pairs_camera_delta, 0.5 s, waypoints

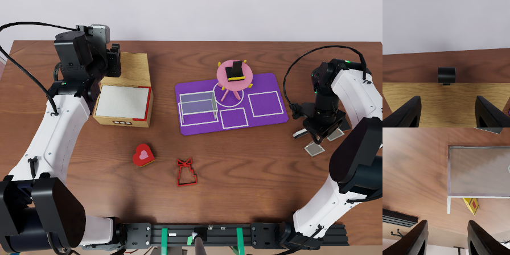R 408 31 714, 28 67 68, 81 -55 20, 34. L -235 -217 658, 6 -62 79, 100 8 -2, 45. Camera 793, 1 -35 -94

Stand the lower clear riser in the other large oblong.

R: position x=+5 y=+4 z=-1 rotation rx=-0.8 ry=-0.2 rz=-0.4 grip=-1 | L: position x=+0 y=-1 z=+1 rotation rx=+0.5 ry=+0.0 rz=-0.7 grip=+1
